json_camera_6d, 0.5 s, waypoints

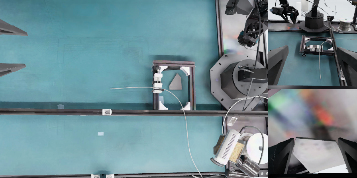R 411 -194 868, 2 26 96, 52 -83 22, 59. L -246 -85 504, 99 1 17, 2 99 -17, 64. Camera 810, 13 -16 -98
{"right": {"position": [0.411, -0.194, 0.868], "rotation": [-0.855, -0.496, 0.152, 0.519, -0.827, 0.217], "gripper": 0.059}, "left": {"position": [-0.246, -0.085, 0.504], "rotation": [0.168, -0.170, -0.971, 0.016, 0.985, -0.170], "gripper": 0.064}}

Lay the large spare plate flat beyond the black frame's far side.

{"right": {"position": [0.318, -0.225, 0.830], "rotation": [-0.505, -0.824, 0.255, 0.862, -0.466, 0.201], "gripper": 0.036}, "left": {"position": [-0.246, -0.085, 0.504], "rotation": [0.166, -0.170, -0.971, 0.016, 0.985, -0.169], "gripper": 0.064}}
